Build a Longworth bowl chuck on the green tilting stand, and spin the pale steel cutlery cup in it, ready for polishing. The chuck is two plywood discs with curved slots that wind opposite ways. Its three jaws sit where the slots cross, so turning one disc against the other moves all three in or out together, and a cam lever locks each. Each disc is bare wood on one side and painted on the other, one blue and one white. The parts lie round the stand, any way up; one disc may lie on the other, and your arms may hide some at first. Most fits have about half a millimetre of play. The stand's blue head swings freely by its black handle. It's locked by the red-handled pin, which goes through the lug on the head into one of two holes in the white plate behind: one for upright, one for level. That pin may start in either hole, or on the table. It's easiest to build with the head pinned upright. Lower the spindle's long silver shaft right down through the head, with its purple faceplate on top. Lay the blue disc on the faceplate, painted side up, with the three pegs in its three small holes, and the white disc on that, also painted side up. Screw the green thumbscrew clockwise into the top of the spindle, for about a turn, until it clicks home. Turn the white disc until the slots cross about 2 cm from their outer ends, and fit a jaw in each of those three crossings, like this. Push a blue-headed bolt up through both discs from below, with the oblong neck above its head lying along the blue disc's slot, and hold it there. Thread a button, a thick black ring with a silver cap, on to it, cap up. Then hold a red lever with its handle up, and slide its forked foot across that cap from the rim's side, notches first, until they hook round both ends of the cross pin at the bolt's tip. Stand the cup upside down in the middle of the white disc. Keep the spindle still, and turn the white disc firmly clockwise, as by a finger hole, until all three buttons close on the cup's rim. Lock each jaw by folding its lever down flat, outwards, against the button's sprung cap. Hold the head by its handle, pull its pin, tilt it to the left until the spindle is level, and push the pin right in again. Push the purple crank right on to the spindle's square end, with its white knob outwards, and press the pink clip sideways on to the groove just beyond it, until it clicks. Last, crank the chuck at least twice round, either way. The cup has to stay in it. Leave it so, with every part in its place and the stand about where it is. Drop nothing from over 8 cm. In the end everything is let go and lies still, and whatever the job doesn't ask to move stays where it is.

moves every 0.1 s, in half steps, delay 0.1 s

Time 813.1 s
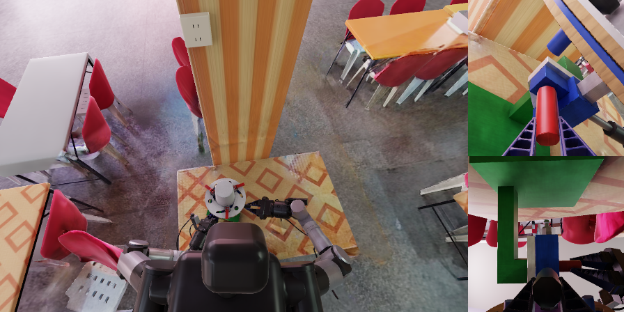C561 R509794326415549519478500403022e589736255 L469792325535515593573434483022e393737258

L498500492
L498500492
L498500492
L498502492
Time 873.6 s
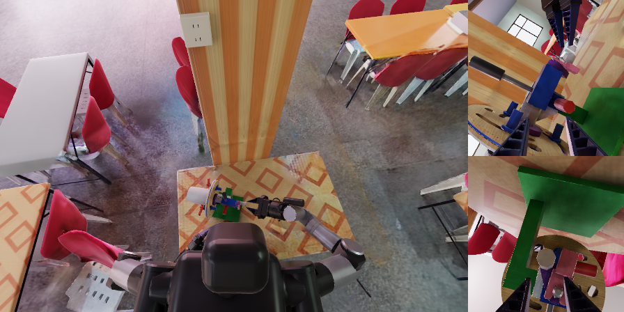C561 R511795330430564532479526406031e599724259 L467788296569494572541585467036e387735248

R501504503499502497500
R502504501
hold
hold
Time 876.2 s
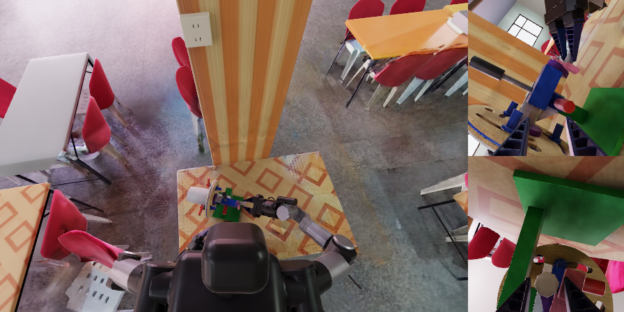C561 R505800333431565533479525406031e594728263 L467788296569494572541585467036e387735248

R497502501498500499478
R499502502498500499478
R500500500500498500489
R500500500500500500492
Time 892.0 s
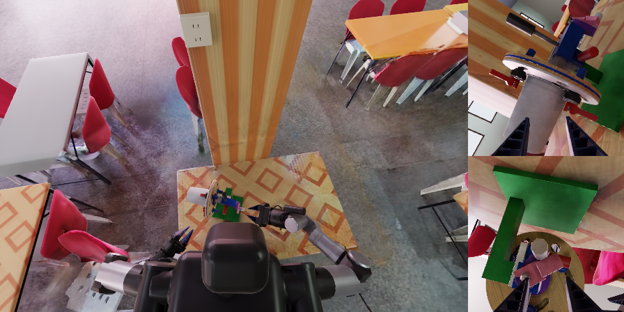C561 R512792319431565532480524405034e602724249 L437786296569494572541585467036e379725245

R508496503 L490500500
R508496503 L491500499
R508496503 L491498499
R507496505 L491500499
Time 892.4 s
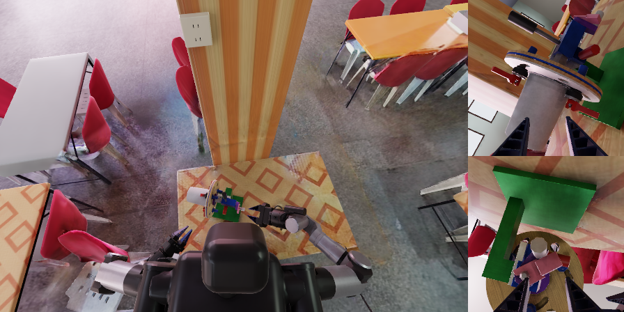C561 R512792318431565532480524405034e602723248 L436786296569494572541585467036e379725245

R505498506 L496500499
R505498506
R504498505
R505498503
R507498505
R505500506
R505500506
R504500505
R504498505
R504498505
R504500505
R504500505
R504498505
R504498505
R504500505
R504500505
R504500505
R504500505
R504498505
R504498505
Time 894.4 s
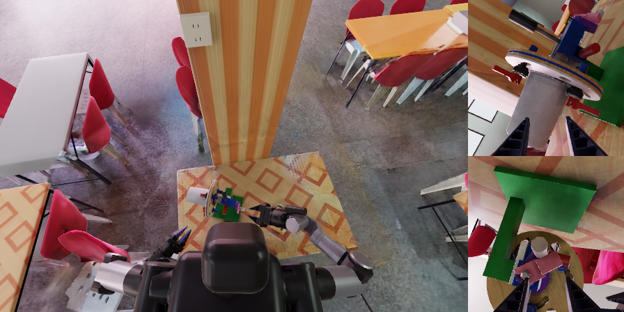C561 R513792318431565532480525405034e603723248 L435786296569494572541585467036e378725245

R502500504
hold
hold
hold
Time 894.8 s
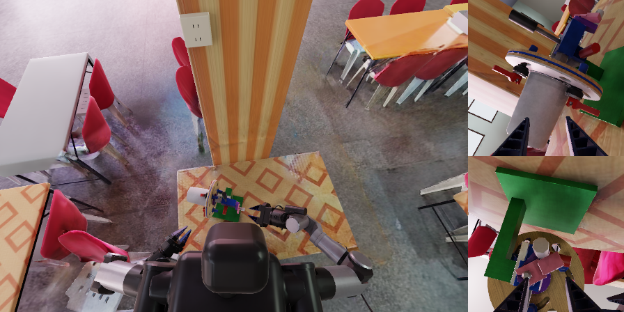C561 R513792318431565532479525405034e603723248 L435786296569494572541585467036e378725245

hold
hold
hold
hold
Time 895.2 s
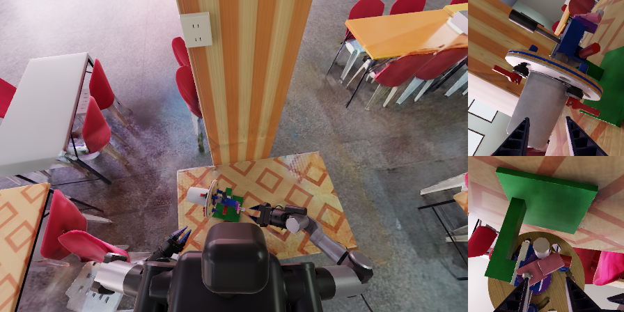C561 R513792319431565532479525405034e603723248 L435786296569494572541585467036e378725245

hold
hold
hold
hold
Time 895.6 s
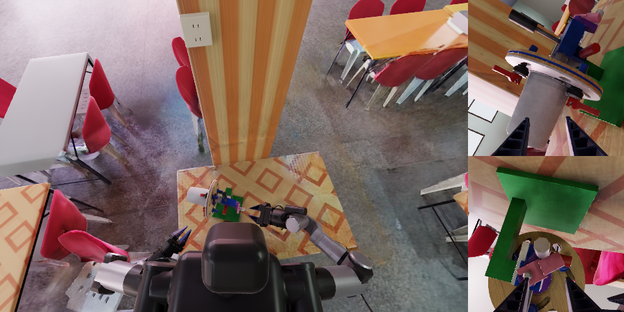C561 R513792319431565532479525405034e603723248 L435786296569494572541585467036e378725245

hold
hold
hold
hold
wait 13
done
